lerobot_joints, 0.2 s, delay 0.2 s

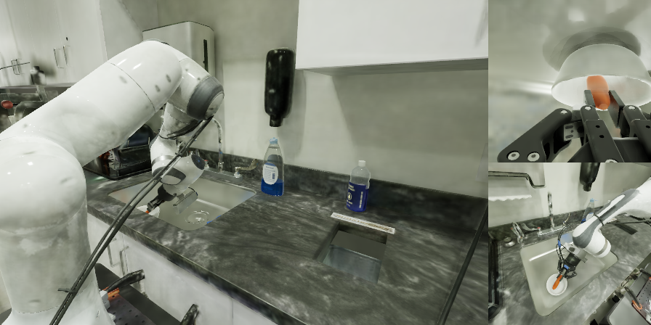R joints -11 53 44 -117 45 162 -130, 463 416 -75, -14 71 -69, -97 -23 -5, 21. Camera -100 -441 395, 80 54 -27, 56 -83 0
{"j1.pos": -10.9, "j2.pos": 52.9, "j3.pos": 44.2, "j4.pos": -117.2, "j5.pos": 44.5, "j6.pos": 161.8, "j7.pos": -130.4, "grip.pos": 24}

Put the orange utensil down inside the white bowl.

{"j1.pos": -11.9, "j2.pos": 53.3, "j3.pos": 45.6, "j4.pos": -117.5, "j5.pos": 45.9, "j6.pos": 162.6, "j7.pos": -131.9, "grip.pos": 0}
